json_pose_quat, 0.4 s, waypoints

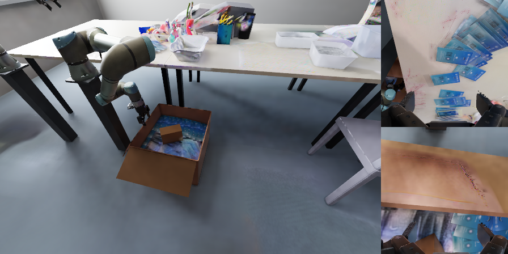R 20 -619 -354, 5 -11 -99, 100 2 5, 87. L 416 94 274, 3 -57 -82, 100 6 0, 88. Camera -739 -1131 450, 68 15 -72, 20 -98 -2
{"right": {"position": [0.020, -0.619, -0.354], "rotation": [0.056, 0.701, 0.711, -0.020], "gripper": 0.087}, "left": {"position": [0.416, 0.094, 0.274], "rotation": [0.218, 0.654, 0.694, -0.208], "gripper": 0.088}}

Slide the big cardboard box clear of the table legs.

{"right": {"position": [0.018, -0.576, -0.344], "rotation": [0.002, 0.731, 0.682, -0.004], "gripper": 0.088}, "left": {"position": [0.416, 0.093, 0.274], "rotation": [0.216, 0.658, 0.691, -0.208], "gripper": 0.087}}
